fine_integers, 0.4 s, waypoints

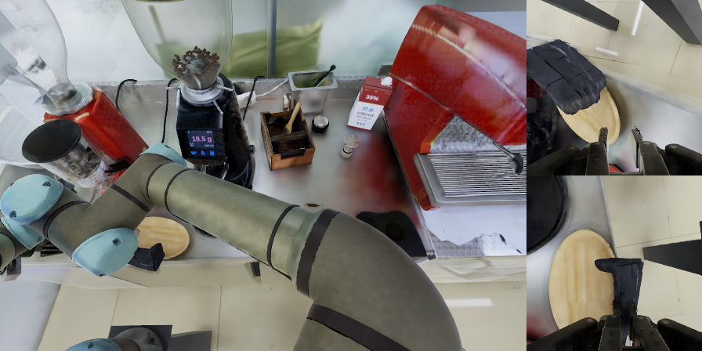R 252 344 142, 0 0 -100, -98 18 0, 9. L 287 495 94, 21 -58 -79, -27 74 -62, 26. Camera 85 -5 784, 51 0 -86, -1 -100 -1
25189,34403,14151,-20050,24175,11,905,28657,49488,9355,-4904,28272,-9739,2595

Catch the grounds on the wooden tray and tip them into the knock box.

26073,26389,14151,-20021,24140,-105,3,30628,47460,6355,-4894,28260,-9753,2591
